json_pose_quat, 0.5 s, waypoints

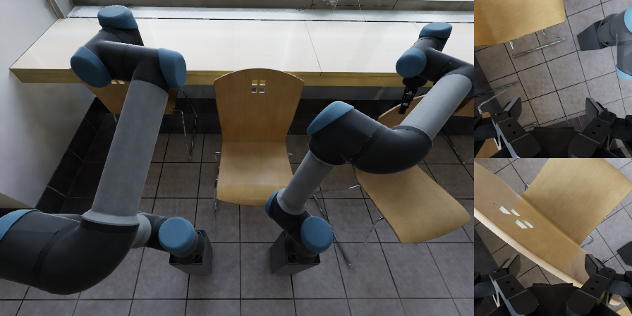R 470 -654 84, -12 -24 -96, -83 55 -3, 85. L 340 316 168, 0 0 -100, -94 34 0, 84. Camera -192 48 684, 55 -1 -83, 0 -100 1
{"right": {"position": [0.470, -0.654, 0.084], "rotation": [0.113, 0.468, -0.873, 0.079], "gripper": 0.085}, "left": {"position": [0.340, 0.316, 0.168], "rotation": [0.000, 0.577, -0.817, 0.000], "gripper": 0.084}}

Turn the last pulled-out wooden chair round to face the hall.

{"right": {"position": [0.468, -0.648, 0.082], "rotation": [0.106, 0.398, -0.906, 0.095]}, "left": {"rotation": [0.000, 0.576, -0.817, 0.000], "gripper": 0.085}}
